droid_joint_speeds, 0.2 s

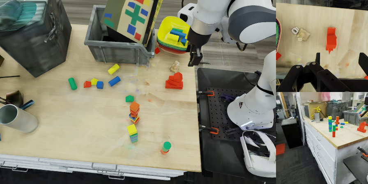R joints 4 -39 -19 -150 -13 112 -11, 333 -108 235, 0 -1 -100, -6 100 -1, 70. Camera 508 364 824, 4 -45 -89, -100 -8 0

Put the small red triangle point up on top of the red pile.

[-0.02, 0.00, 0.02, 0.01, 0.01, 0.00, -0.01, 0.20]
